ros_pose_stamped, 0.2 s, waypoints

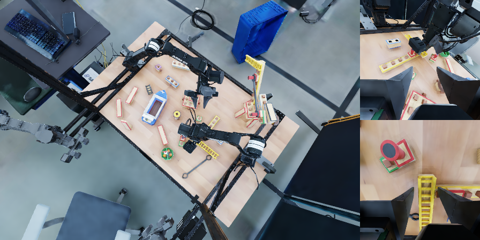R -101 -171 37, 0 -2 -100, 100 1 0, 49. L 43 -69 144, -70 -49 -52, -70 63 34, 49. Camera -271 -193 1109, 18 16 -97, 65 -76 0
right_pose: {position: {x: -0.1012, y: -0.1708, z: 0.0367}, orientation: {x: 0.702, y: 0.712, z: -0.007, w: 0.006}}
right_gripper: {position: 0.0491}
left_pose: {position: {x: 0.0429, y: -0.0691, z: 0.1442}, orientation: {x: 0.429, y: -0.760, z: 0.049, w: 0.485}}
left_gripper: {position: 0.0489}

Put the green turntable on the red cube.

right_pose: {position: {x: -0.0979, y: -0.1660, z: 0.0627}, orientation: {x: 0.717, y: 0.696, z: -0.011, w: 0.004}}
left_pose: {position: {x: 0.1023, y: -0.0487, z: 0.1378}, orientation: {x: 0.488, y: -0.737, z: 0.058, w: 0.463}}
left_gripper: {position: 0.0490}
